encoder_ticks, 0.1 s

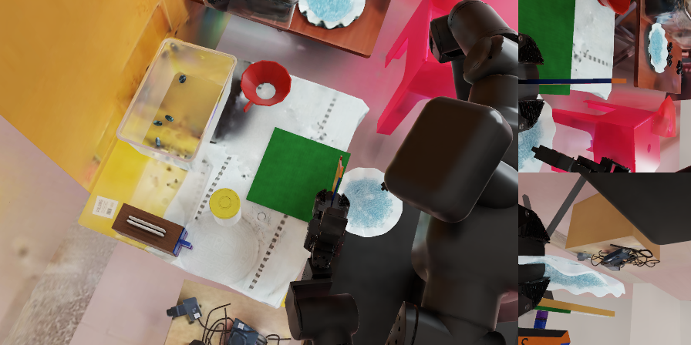R joints 156 -129 -44 -86 38 42 -66, 57 -186 -40, 50 80 -33, 10 32 94, 8. L joints -5 51 -55 -133 14 27 -26, 192 -63 125, 4 -86 -51, -100 -5 1, 4. Camera 252 300 1317, 10 -29 -95, -95 -32 0
3823,584,1548,1074,2485,2531,1291,8,1991,2626,1420,537,2209,2352,1755,4

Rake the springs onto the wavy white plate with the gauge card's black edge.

3870,575,1536,1110,2468,2545,1253,0,2011,2657,1469,491,2250,2365,1792,0
